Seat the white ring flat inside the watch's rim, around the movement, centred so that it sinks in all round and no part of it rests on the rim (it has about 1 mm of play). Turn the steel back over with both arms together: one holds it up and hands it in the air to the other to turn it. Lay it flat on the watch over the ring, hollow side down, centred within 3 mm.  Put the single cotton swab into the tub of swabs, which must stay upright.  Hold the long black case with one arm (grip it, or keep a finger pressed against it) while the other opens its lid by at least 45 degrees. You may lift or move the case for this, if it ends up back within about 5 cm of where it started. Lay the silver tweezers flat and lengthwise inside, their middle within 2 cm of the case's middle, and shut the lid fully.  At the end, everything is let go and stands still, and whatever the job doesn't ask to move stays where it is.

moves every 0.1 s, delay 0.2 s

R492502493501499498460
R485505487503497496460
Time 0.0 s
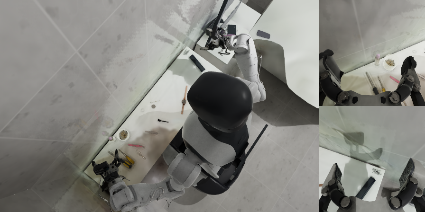C577 R560784421408528528529498596121e643796336 L420776247454528584588504547120e516801201

R477507479504495495460
R473507476504495494460
R471506475504495494460e504497501
R481503484503496497460e507494502
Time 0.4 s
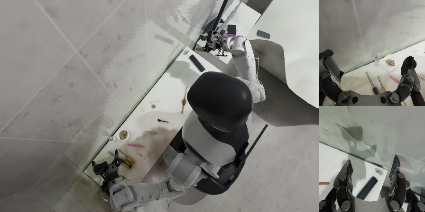C577 R553787414409534525524492597064e643796335 L420776247454528584588504547120e516801201

R482508482503496495460
R478512478503496493465
R473510472504494493480
R483505482503496496500
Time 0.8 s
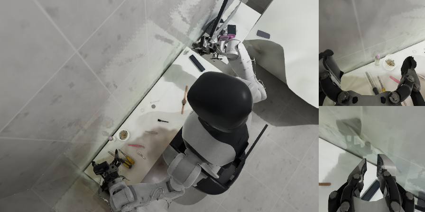C577 R544790407411539522518485597003e643796336 L420776247454528584588504547120e516801201

R482504483503496497500
R477507480504495495500e501497510
R472507474504494494500e499497514
R482503482503496496500
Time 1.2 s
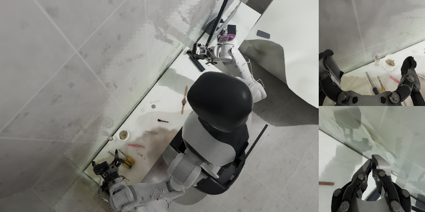C577 R536793399413545519511480597000e643796337 L420776247454528584588504547120e516801201

R482504482503496497500
R478507479504496495500
R473508473505494494500
R481503482504495497500
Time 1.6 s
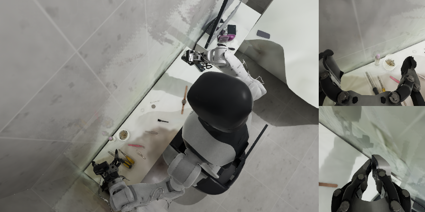C577 R529797391415551517504475597000e642795341 L420776247454528584588504547120e516801201

R482504482503496497500
R479508479504496495500
R474508472504494494500
R482504483503496496500
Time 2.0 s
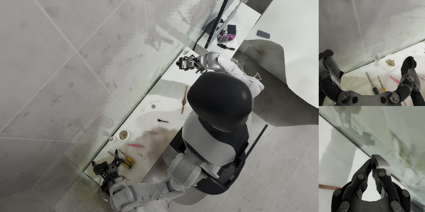C577 R521801383418556515497470595000e638796346 L420776247454528584588504547120e516801201

R482503483503495497500
R479508479504495495500
R475510474505495494500
R483505483503496497500
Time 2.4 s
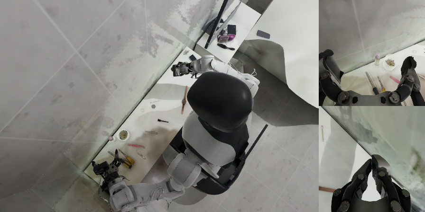C577 R513804375422561512489467594000e632797352 L420776247454528584588504547120e516801201

R482504482503496497500
R480509479504496495500
R475510472504494495500
R483505482502496497500e480501511
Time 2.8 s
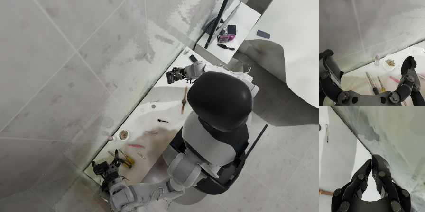C577 R508808369426566512482463591000e625799356 L420776247454528584588504547120e516801201

R483505482502496497500e479500511
R480510480505496495500
R476512473505495494500
R483506481502496497500
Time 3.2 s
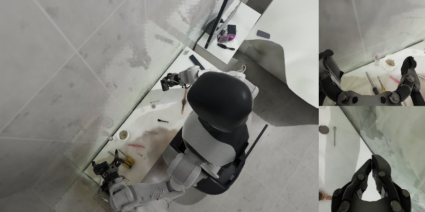C577 R500813359430571511473460588000e614801359 L420776247454528584588504547120e516801201

R483505482502496497500e477499506
R481510479504496495500e470499505
R477511473505495494500
R484506483503497497500
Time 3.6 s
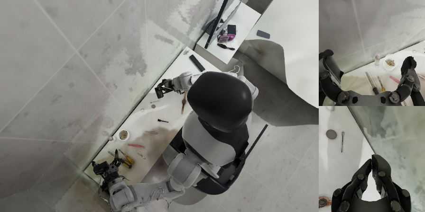C577 R494816352434575510467459585000e604803358 L420776247454528584588504547120e516801201

R484506483503496497500
R481511479504496495500e471497500
R478513472504495494500e465496498
R485507484504496497500
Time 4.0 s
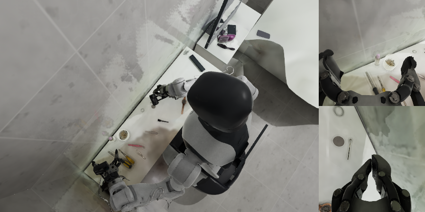C577 R486822342440579510459458581000e592803357 L420776247454528584588504547120e516801201

R485507483503496497500
R482511479504496495500
R479513472504495494500
R485507482503497497500e476491501
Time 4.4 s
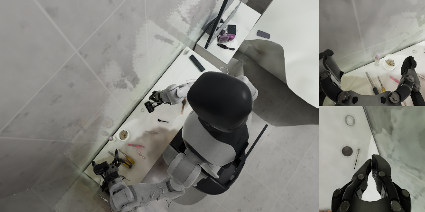C577 R480827334445583511451457576000e582802355 L420776247454528584588504547120e516801201

R486507485504497497500
R484510482504496496500
R484510480504496496500
R487508485503497496500e477490496
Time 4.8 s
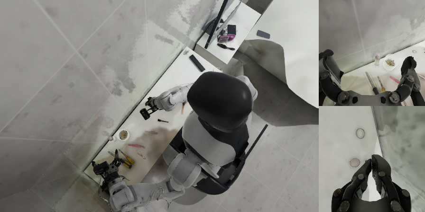C577 R475831327449585512446457572000e573800353 L420776247454528584588504547120e516801201

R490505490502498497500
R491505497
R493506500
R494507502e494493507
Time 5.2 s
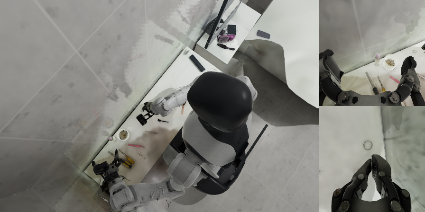C577 R471835320453587513441458569000e565797351 L420776247454528584588504547120e516801201

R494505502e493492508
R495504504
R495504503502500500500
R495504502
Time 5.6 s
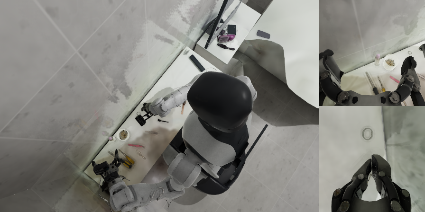C577 R469838321453587513441458569000e564795352 L420776247454528584588504547120e516801201

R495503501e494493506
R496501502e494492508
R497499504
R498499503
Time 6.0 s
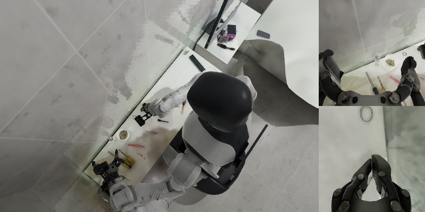C577 R468840321453587513441458568000e563794353 L420776247454528584588504547120e516801201

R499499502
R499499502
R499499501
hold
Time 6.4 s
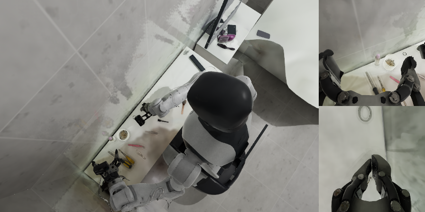C577 R468840321453587514441457568000e562793354 L420776247454528584588504547120e516801201

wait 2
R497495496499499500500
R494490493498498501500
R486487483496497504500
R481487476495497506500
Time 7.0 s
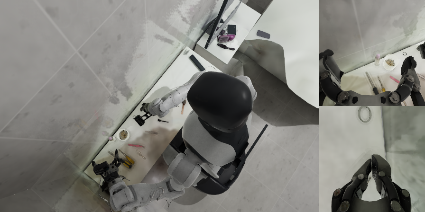C577 R467838320453587512440458568000e561793353 L420776247454528584588504547120e516801201

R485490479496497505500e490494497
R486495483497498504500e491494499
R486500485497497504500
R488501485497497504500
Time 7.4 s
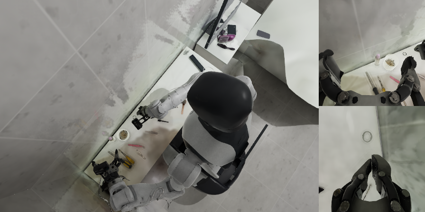C577 R460835312446584505440458568000e558792352 L420776247454528584588504547120e516801201

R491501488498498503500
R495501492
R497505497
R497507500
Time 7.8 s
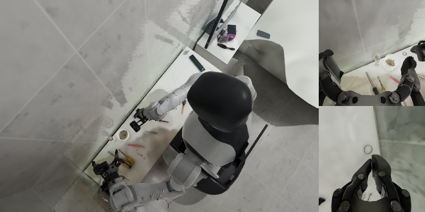C577 R456835307442582501440457568000e556791350 L420776247454528584588504547120e516801201

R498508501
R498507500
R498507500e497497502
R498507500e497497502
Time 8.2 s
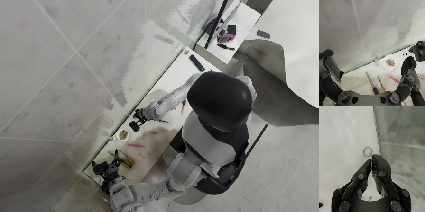C577 R455837308442582501440457568000e556791350 L420776247454528584588504547120e516801201

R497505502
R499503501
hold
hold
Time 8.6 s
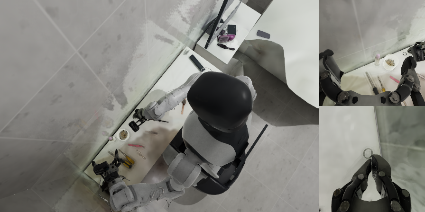C577 R454839309443582501440458568000e555790350 L420776247454528584588504547120e516801201

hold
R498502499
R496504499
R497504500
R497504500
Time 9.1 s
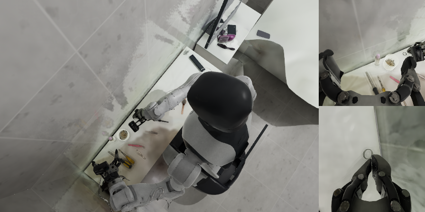C577 R454840308442582501440457568000e555790350 L420776247454528584588504547120e516801201

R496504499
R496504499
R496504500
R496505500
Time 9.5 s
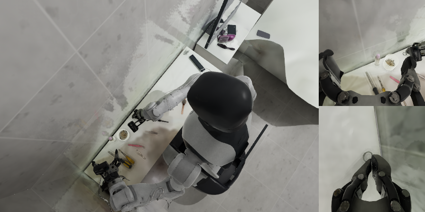C577 R452842308443582500440458568000e554790349 L420776247454528584588504547120e516801201

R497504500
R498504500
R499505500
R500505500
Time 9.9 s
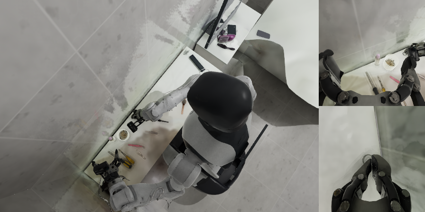C577 R451843308442582501440458568000e554790348 L420776247454528584588504547120e516801201

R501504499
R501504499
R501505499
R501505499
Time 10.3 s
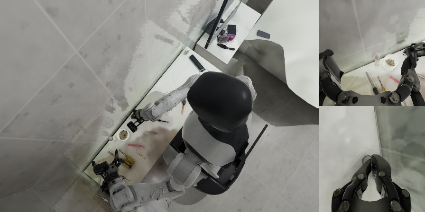C577 R450844308442582501440457568000e553790348 L420776247454528584588504547120e516801201

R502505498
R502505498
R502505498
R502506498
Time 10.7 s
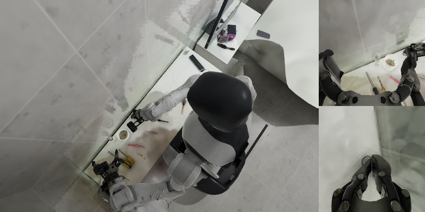C577 R450845309442581501440457568000e553790347 L420776247454528584588504547120e516801201

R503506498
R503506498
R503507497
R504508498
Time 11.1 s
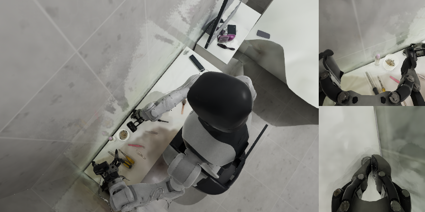C577 R450845309442581501440456568000e553790347 L420776247454528584588504547120e516801201

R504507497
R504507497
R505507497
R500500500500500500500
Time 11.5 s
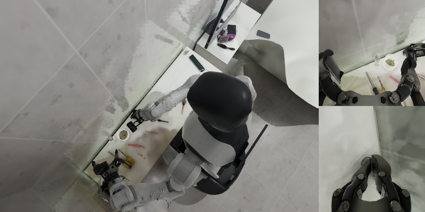C577 R449846309441581501441456567000e554790347 L420776247454528584588504547120e516801201

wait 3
R503501498
R506501496
R511501492
R515502489
R517502488
R516502489
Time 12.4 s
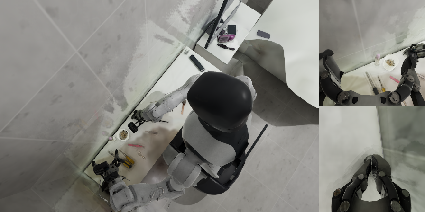C577 R452845307441581501441456568000e555791347 L420776247454528584588504547120e516801201

R511503492
R509503493
R509502494
R508502494
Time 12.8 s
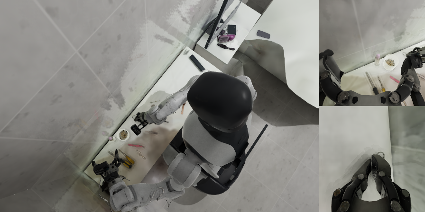C577 R457845304441581501441456567000e557793348 L420776247454528584588504547120e516801201

R505500496
R503499498
R502495499
R501491499
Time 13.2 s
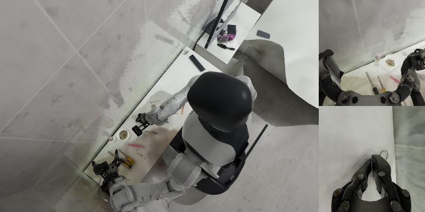C577 R458845302441581501441456567000e558793348 L420776247454528584588504547120e516801201

R500493500
R499496501
R498497501
R498498501
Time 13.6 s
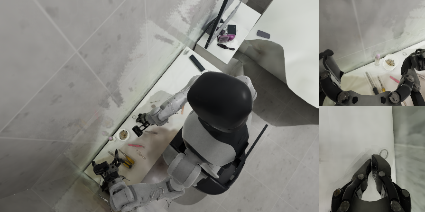C577 R459844302442581501440456567000e558793348 L420776247454528584588504547120e516801201

R498498501
R499498501
R499498501
R499498501
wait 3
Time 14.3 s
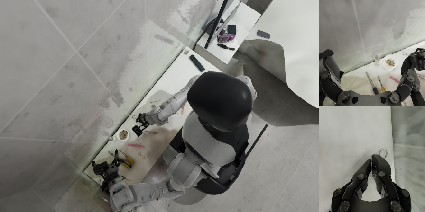C577 R459843302442581501441456568000e557793348 L420776247454528584588504547120e516801201

hold
R500498500498501497538
R500496500497502494538
R499491501494503490529
R499489501492504486510
R497487503491506485500
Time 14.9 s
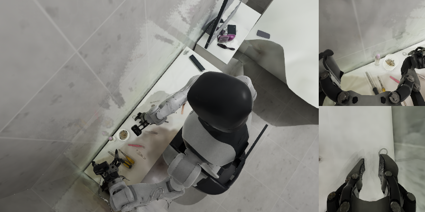C577 R460842302450586498438466571036e555791347 L420776247454528584588504547120e516801201

R497488501491506485500
R498490501491505485500
R498490502492505485500e477474498
R497497502495504491500e484478505
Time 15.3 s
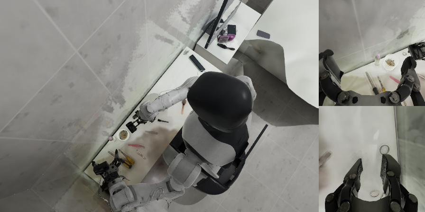C577 R460838302470595489438490578037e548786344 L420776247454528584588504547120e516801201

R496504505
R500509502
R501508501500500499500
R501509500500500498500e496490506
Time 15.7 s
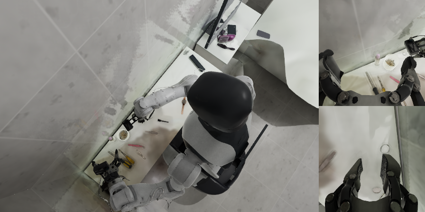C577 R459837302477596485440498580037e543780344 L420776247454528584588504547120e516801201

R501510499e495489507
R499507505501500499500
R500504504
R500502501
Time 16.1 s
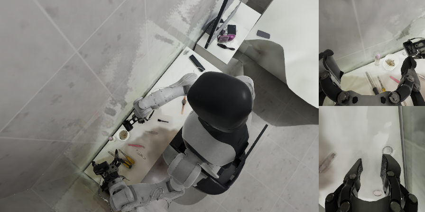C577 R459840302479596484440500580037e542778345 L420776247454528584588504547120e516801201

hold
hold
R500497501502500503463
R499494501503499505463
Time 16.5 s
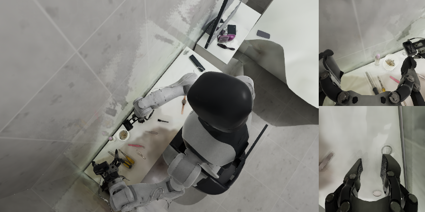C577 R459841303479597484441500580037e543778346 L420776247454528584588504547120e516801201

R498493503506497510475
R497494505508495514495e508498521
R499496504509494515500e509498522
R498496506510495516500
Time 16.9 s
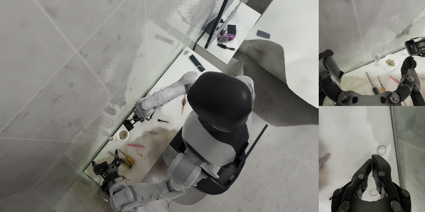C577 R458838303466594490439486578000e545779350 L420776247454528584588504547120e516801201

R498496504510495516500
R499498504509494515500
R499504503505496509500
R499510503502499503500
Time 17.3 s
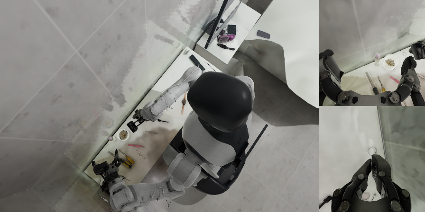C577 R455835306445584500440461570000e548779356 L420776247454528584588504547120e516801201

R499510502
R500511501
R501511499
R501511499500499500500
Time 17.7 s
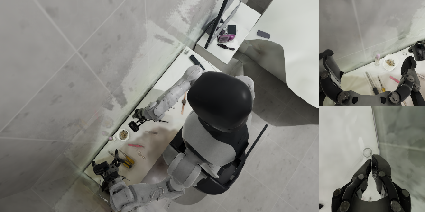C577 R454837308442582501441457569000e549779357 L420776247454528584588504547120e516801201

R501511499
R502510499
R503508498
R504506497
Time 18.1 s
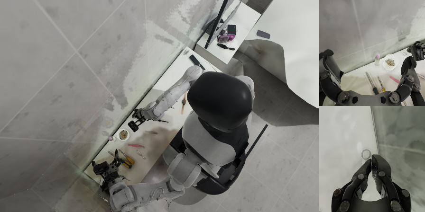C577 R453839309442581501441457568000e549780357 L420776247454528584588504547120e516801201

R504506496
R504506496
R504506496
R503504498
R501502499
